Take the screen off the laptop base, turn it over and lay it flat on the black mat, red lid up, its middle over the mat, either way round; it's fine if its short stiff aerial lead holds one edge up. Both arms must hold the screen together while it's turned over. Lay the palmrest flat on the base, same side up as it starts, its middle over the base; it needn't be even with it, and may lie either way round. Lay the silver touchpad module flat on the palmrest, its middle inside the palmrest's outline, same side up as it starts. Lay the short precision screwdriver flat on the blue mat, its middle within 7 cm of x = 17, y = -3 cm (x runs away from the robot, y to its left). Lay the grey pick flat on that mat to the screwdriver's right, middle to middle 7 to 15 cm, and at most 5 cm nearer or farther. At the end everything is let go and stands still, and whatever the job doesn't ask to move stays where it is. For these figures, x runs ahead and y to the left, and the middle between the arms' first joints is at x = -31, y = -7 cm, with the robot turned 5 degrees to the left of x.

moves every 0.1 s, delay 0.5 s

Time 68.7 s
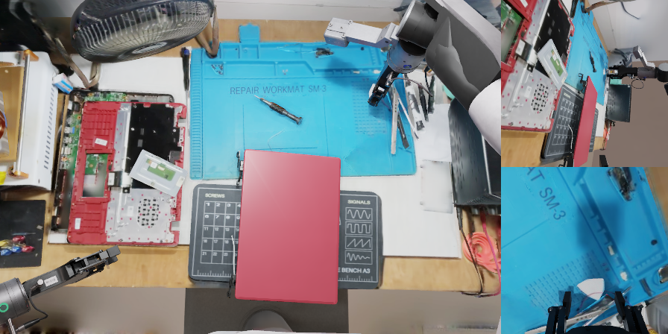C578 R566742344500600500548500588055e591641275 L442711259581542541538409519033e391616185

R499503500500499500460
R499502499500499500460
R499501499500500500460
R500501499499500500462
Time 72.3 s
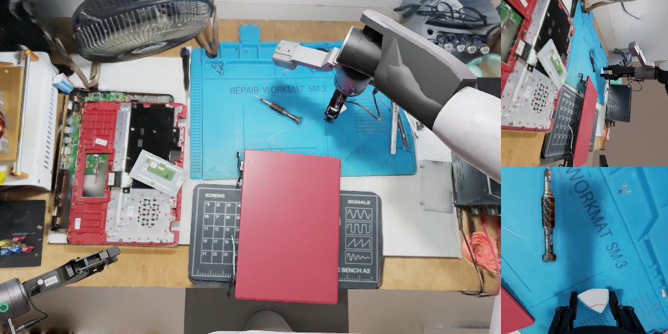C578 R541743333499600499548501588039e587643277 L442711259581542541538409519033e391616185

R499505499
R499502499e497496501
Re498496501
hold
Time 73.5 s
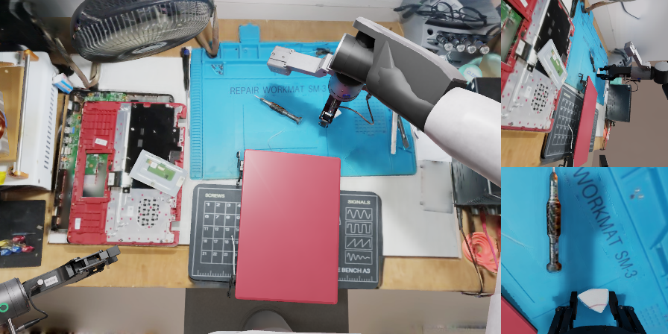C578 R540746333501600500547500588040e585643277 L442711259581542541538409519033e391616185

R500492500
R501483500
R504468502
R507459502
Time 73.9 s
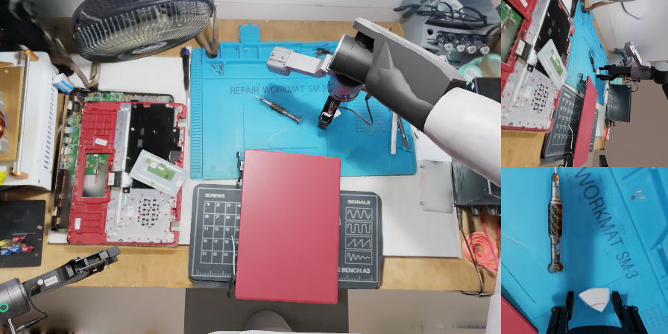C578 R540746332500600500547500588048e585642277 L442711259581542541538409519033e391616185

R510455503
R512455503
R510465503e507468496
R508476503e502474497
R506488503
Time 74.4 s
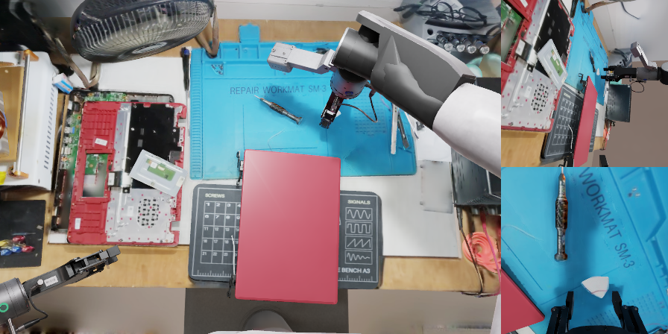C578 R541736331501600499547500588048e588636277 L442711259581542541538409519033e391616185

R502495502
hold
hold
hold
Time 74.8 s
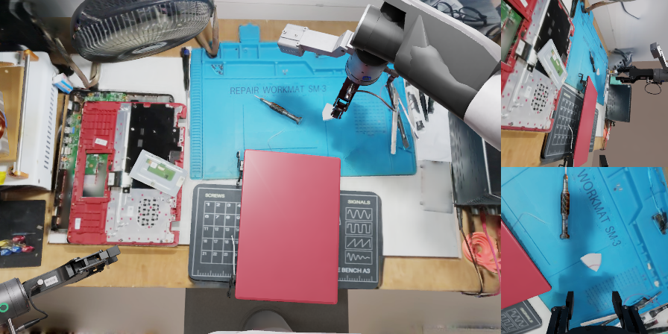C578 R544722331500600500547500588048e592627275 L442711259581542541538409519033e391616185

hold
hold
hold
hold
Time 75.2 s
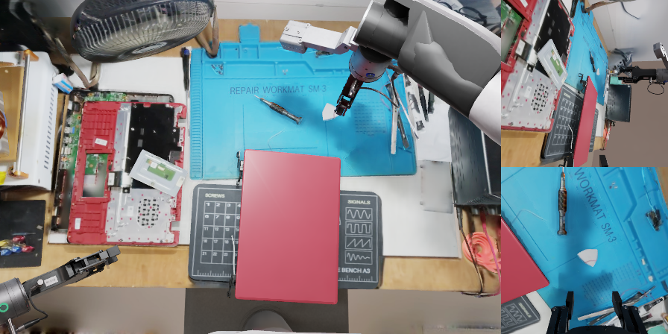C578 R545721332500600500547500588048e592625275 L442711259581542541538409519033e391616185

hold
hold
hold
hold
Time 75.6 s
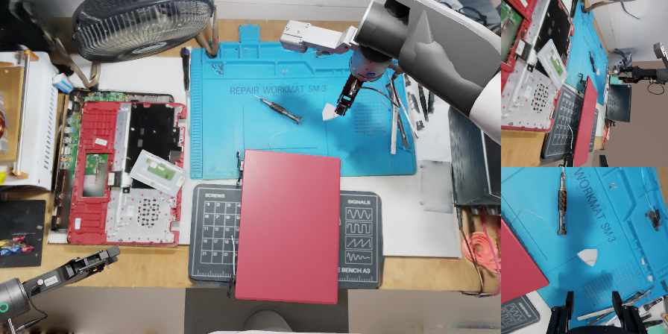C578 R545721332500600500547500588048e592624275 L442711259581542541538409519033e391616185

hold
hold
hold
hold
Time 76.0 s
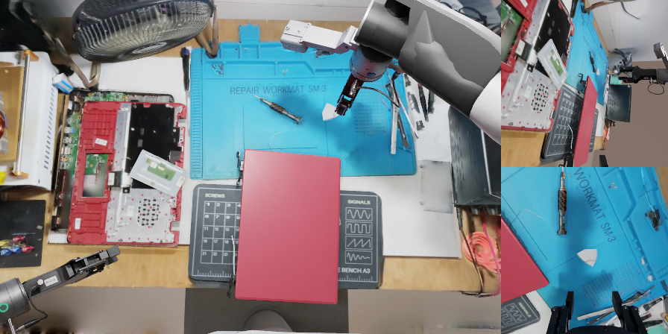C578 R545721332500600500547500588048e592624275 L442711259581542541538409519033e391616185

done
